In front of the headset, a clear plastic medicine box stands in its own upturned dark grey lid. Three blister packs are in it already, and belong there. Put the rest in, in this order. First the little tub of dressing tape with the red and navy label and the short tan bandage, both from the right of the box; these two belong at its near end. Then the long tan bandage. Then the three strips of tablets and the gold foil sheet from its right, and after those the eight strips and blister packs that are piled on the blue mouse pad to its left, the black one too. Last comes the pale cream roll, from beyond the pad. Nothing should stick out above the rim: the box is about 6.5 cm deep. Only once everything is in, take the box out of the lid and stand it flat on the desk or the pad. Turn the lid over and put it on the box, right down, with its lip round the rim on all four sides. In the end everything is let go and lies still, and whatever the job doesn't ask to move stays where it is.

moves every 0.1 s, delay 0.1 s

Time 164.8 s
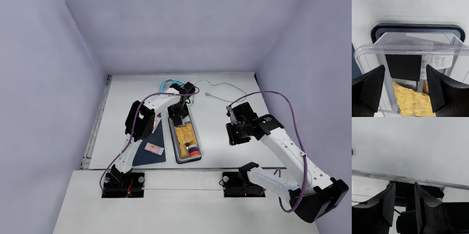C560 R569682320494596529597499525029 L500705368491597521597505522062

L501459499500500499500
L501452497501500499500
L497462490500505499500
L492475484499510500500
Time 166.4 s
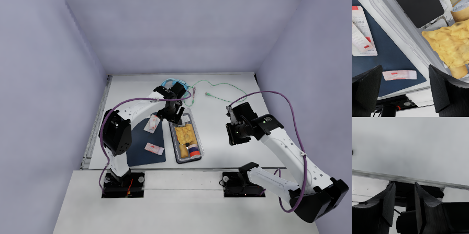C560 R569682320494596529597499525029 L489690352508598520591502458070

L496505483502533495500
L496506483502533495500
L495507483502532495500
L495508482502532494500
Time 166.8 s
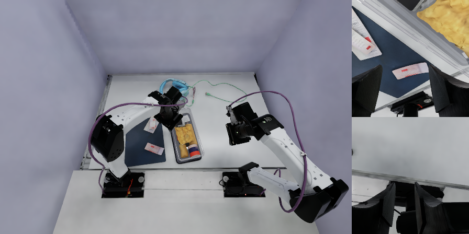C560 R569682320494596529597499525029 L485691346514598516576500435070

L495508482501532494500
L495509482501533494500
L495510482501532494500
L494512481501532495500
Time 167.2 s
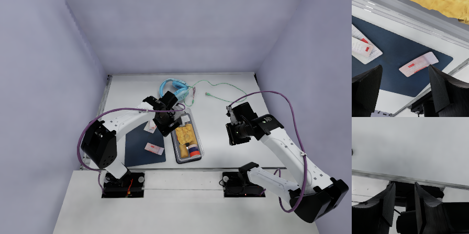C560 R569682320494596529597499525029 L482692340520597511555498416070

L493513479501532495500
L493513480501532494500
L493514479500532494500
L493514480500532494500
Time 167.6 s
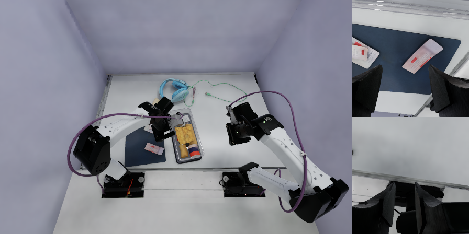C560 R569682320494596529597499525029 L478695334523597505530498405070

L494515479500532494500
L494516478500532494500
L497513484499525494500
L498512485499523494500
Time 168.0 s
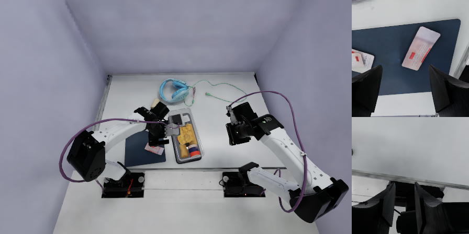C560 R569682320494596529597499525029 L474698329525597498504497400070

L499512486499521495500
L497513482498520496500
L499511485498516496500
L500509486498514495500
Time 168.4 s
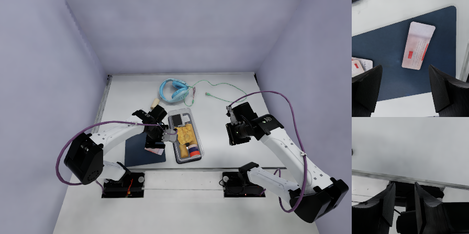C560 R569682320494596529597499525029 L472700326525597495487498401070

L500510485497513496500
L498511484497513496500
L498511484496513496500
L498511483496513496500
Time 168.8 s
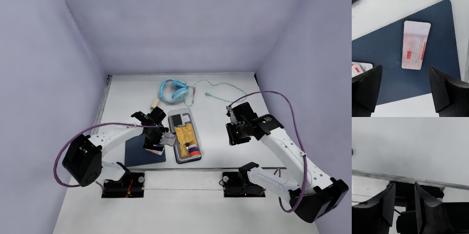C560 R569682320494596529597499525029 L471701325525596493477499403070

L499510485496511496500
L499508487496508497500
L501507489496505497500
L501506489496503497500
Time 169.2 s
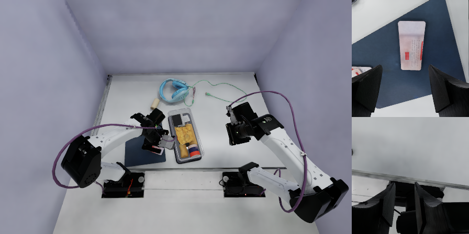C560 R569682320494596529597499525029 L471702324526596491469499405070

L501506489496503497500
L501506489496503497500
L501506491496502497500
L502503495497501498500
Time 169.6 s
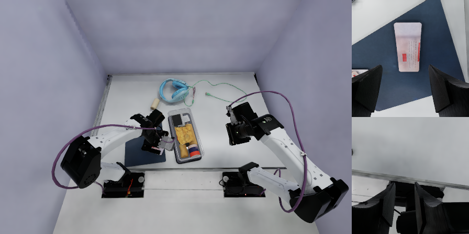C560 R569682320494596529597499525029 L470703322526596489467498406070

L502501498
hold
hold
hold
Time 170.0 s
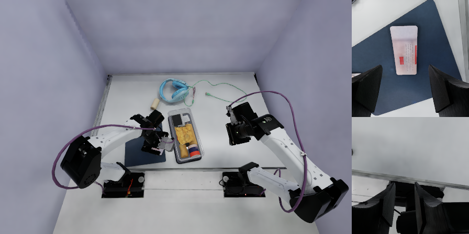C560 R569682320494596529597499525029 L471704321528595486466497406070

hold
L499511501502499505500
L499521502504498509500
L498528502504497510500
L498531504503497508500
L498525507504496505500
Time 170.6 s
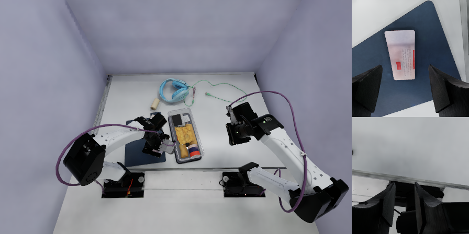C560 R569682320494596529597499525029 L471709319523596486466494406070

L500520509505496503500
L501514508505497502500
L501510507504498501500
L500506506503498502500
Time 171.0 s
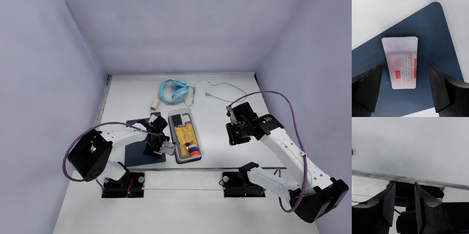C560 R569682320494596529597499525029 L470714320521597487467495406070

L500505505503498502500
L500505505503498502486
L500504505503498502486
L500503505502499502476
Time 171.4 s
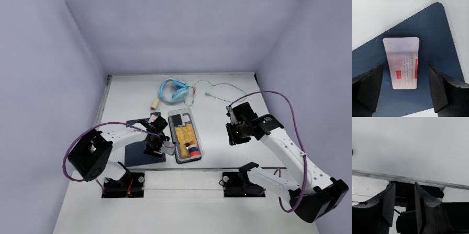C560 R569682320494596529597499525029 L471714321522597489468496405062

L498502501501499502485
L497502499500499502478
L497502498499499502487
L496502498499499502488
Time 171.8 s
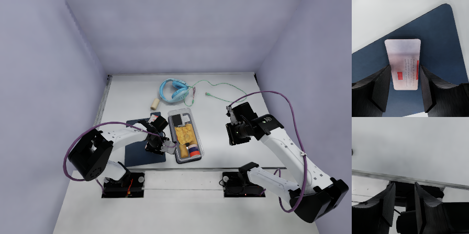C560 R569682320494596529597499525029 L471715322522597491468498405043

L497502498499499502488
L497489498499499502488
L497476498
L498454500
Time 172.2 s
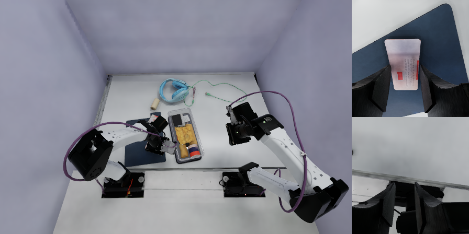C560 R569682320494596529597499525029 L471714321521597490468497405043

L501432503
L507430511503497499490
L506440511502495501490
L502463507499487503490
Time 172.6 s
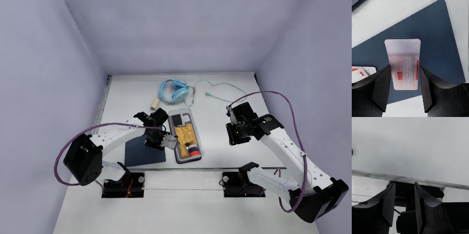C560 R569682320494596529597499525029 L473699325523597493469500405043

L501478505497480504490
L503486508498475503490
L506486512499472502490
L511486517501470501490
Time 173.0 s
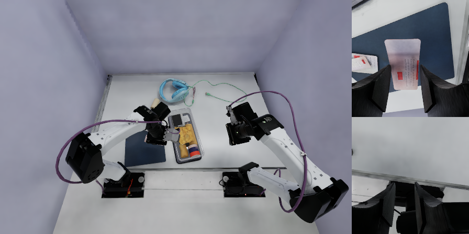C560 R569682320494596529597499525029 L474693326521598493485496401043

L513486520503469500490
L515488522503469500490
L516490524504469500490
L519490527505469499490
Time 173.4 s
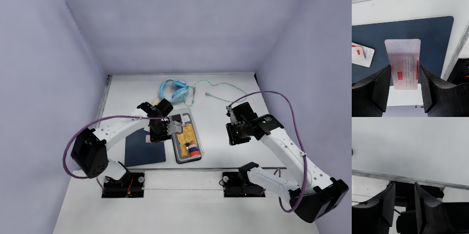C560 R569682320494596529597499525029 L476692329519598497513495401043

L520490529506469499490
L520489529506469498490
L521489530506469498490
L521489530507469498490
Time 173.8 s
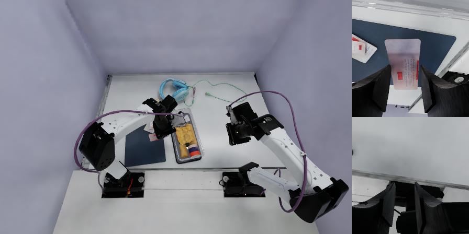C560 R569682320494596529597499525029 L480693335516599502540496408043

L521489530507469498490
L520489530507468498490
L520488529507468498490
L520488529507468498490
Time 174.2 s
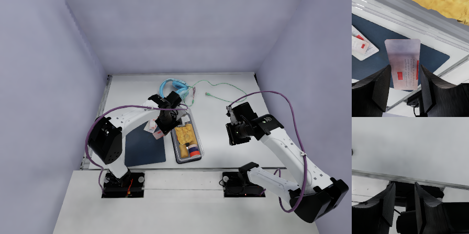C560 R569682320494596529597499525029 L484693341512599508564498423043

L519489529506469499490
L518489528506469499490
L517490527505469500490
L515490524505469500490
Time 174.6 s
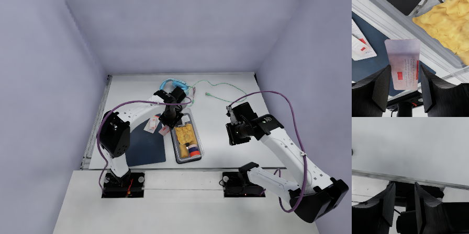C560 R569682320494596529597499525029 L489693347509599514583500444043

L514489524504469501490
L513489523504468501490
L513489523504468501490
L511490522504468501490
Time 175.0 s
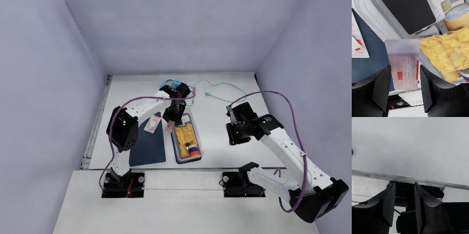C560 R569682320494596529597499525029 L494693354504599517595502469043

L510490521504468502490
L510490522504468502490
L510490522504468502490
L507496520504471503490
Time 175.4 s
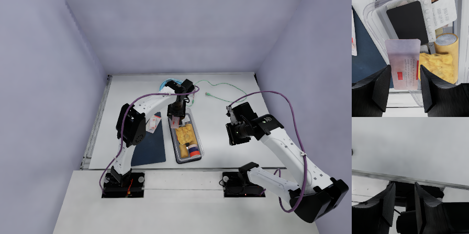C560 R569682320494596529597499525029 L499693360498598518600502496043

L503501517504474503490
L497509512503482503490
L494512509503489502490
L493511509504494502490
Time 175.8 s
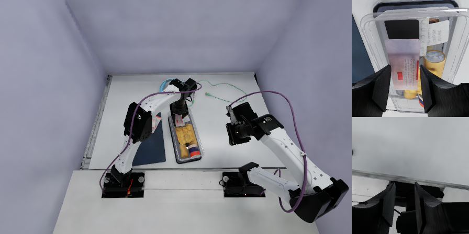C560 R569682320494596529597499525029 L502696363493598517598504517043

L494510508504496502490
L496507510505497501490
L497505512506497500490
L497506511506498500490
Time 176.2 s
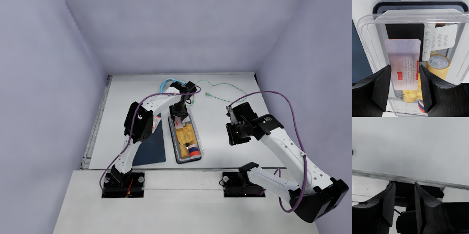C560 R569682320494596529597499525029 L501700362491598515598506520043

L496505511505498500490
L496503512506498500490
L497501512506498500490
L496501511505498500490
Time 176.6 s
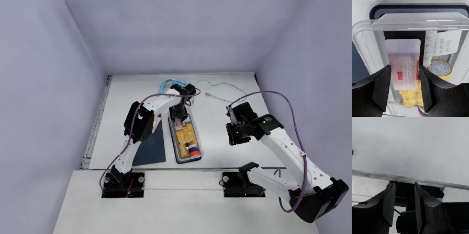C560 R569682320494596529597499525029 L501704362491598515598506520043

L496497511505498500490
L496495511505498500490
L496495510505498501490
L496495510505498501490
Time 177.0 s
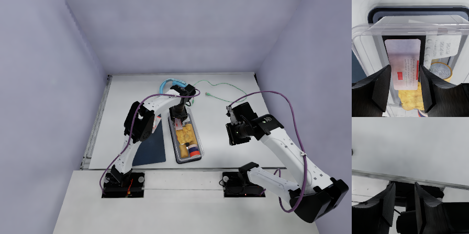C560 R569682320494596529597499525029 L501705362491598516598505520043

L495495510505498501490
L495495509505498501490
L496495508504498501490
L496495507503499501490
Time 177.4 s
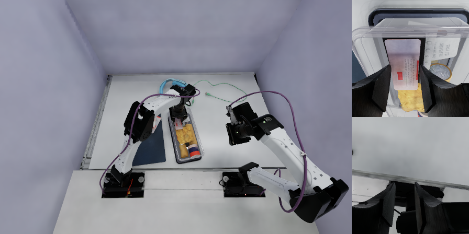C560 R569682320494596529597499525029 L501705363491598517598505520043

L496495506503499500490
L497495504
L499495502
L501496499
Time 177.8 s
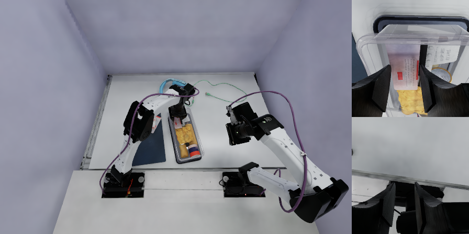C560 R569682320494596529597499525029 L499705365490598520597506522043

L502496498
L502496497
L502496497
L503496498
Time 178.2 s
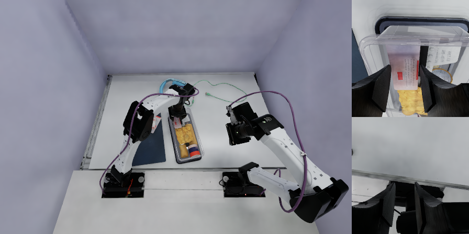C560 R569682320494596529597499525029 L499705365490597520597506522043

L503497499
L502499499
L502499499
L502499499
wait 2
L502499500499500500514
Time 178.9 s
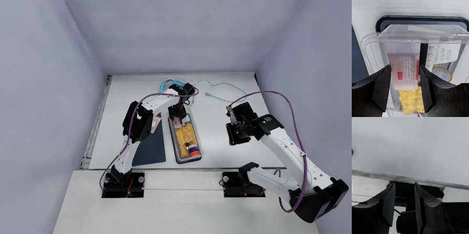C560 R569682320494596529597499525029 L499704365490597520597505522043

L503499500500500500509
L503496501500500500507
L503495502
L502484501
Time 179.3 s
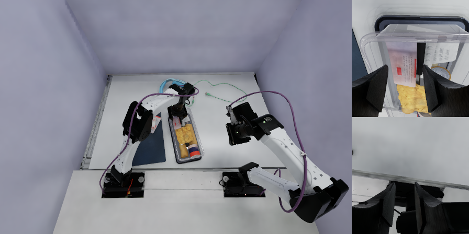C560 R569682320494596529597499525029 L499704365491597520597505522052

L501474500
L501464499
L501458498
L486469496498506502500
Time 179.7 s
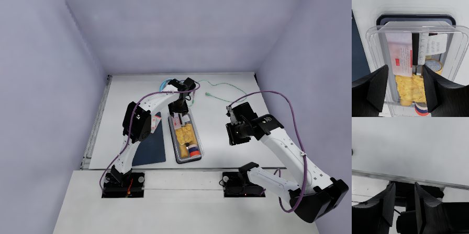C560 R569682320494596529597499525029 L501694367493597524597501522052

L471487493496512503500
L455509489495518505540
L449510493497522503540
L461505502501520499535
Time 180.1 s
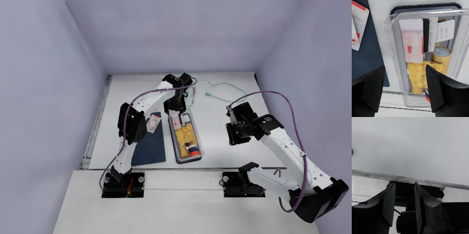C560 R569682320494596529597499525029 L493688364493598520599504514075

L467501508504522497507
L469504510505524496500
L472509507503522498500
L469511506503523498500
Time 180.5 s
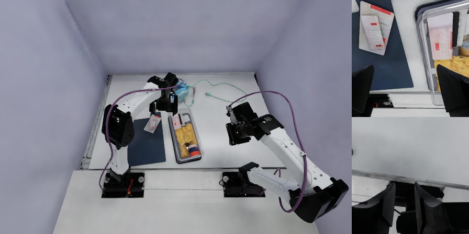C560 R569682320494596529597499525029 L480687363499598522600502497096

L467512508504525497500
L474512506503522497500
L479519507503518498500
L488524509503515498500
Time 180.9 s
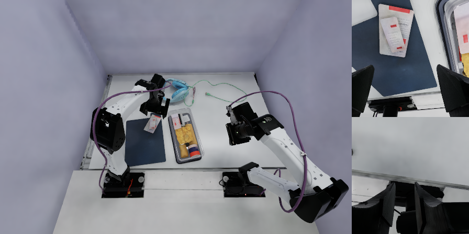C560 R569682320494596529597499525029 L468689363504597522598500481096

L491531506502513498500
L493530505502511498500
L495522508503508498500
L497517509504506498500
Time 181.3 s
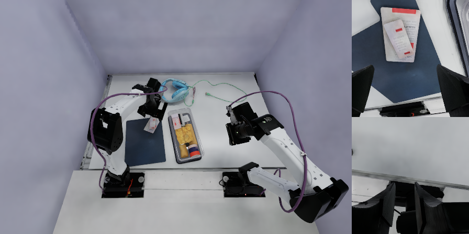C560 R569682320494596529597499525029 L464697363507598521596499471096

L499514508504505498500
L499514506503505498500
L497514505502504498500
L497514505502504498500
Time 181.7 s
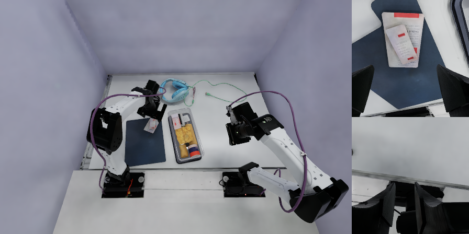C560 R569682320494596529597499525029 L463700364508597523595499468096

L497514504501504499500
L498514503501504499500
L499511503501504499500
L500510503501503499500
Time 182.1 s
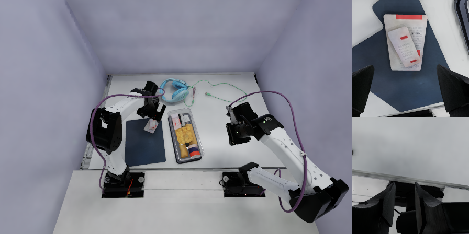C560 R569682320494596529597499525029 L462702364509597523594499466096

L500509503
L501508502
L500508502
L500508501
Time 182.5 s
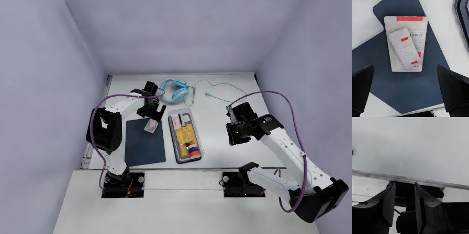C560 R569682320494596529597499525029 L462702364510597524594499465096

L500507501
L500505501
L501504501
L500504500
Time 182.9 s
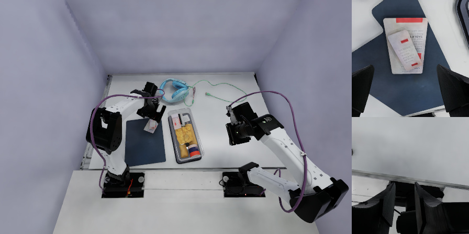C560 R569682320494596529597499525029 L462703365511596524593499464096

L500503499
L500503499
L499503499
L499503499
L499503499
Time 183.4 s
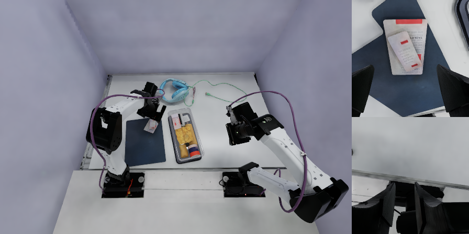C560 R569682320494596529597499525029 L462704365511596525593498464096

L500502499
hold
hold
hold
